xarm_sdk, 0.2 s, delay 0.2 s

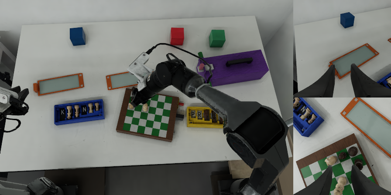R 309 18 93, 9 39 -92, 76 -62 -19, 28. L 328 403 116, 81 -33 -49, -38 -93 0, 23. Camera 0 -1 853, 37 -1 -93, -3 -100 0
right.set_servo_cartesian([309.0, 18.0, 92.6, -168.2, -20.7, 46.9])
right.set_gripper_position(264)
left.set_servo_cartesian([327.8, 402.6, 115.7, 179.8, -60.8, -22.0])
left.set_gripper_position(220)

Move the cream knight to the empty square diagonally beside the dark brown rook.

right.set_servo_cartesian([302.4, 29.7, 95.8, -171.9, -15.2, 28.6])
right.set_gripper_position(270)
left.set_servo_cartesian([328.1, 402.6, 116.0, 180.0, -60.8, -22.2])
left.set_gripper_position(229)
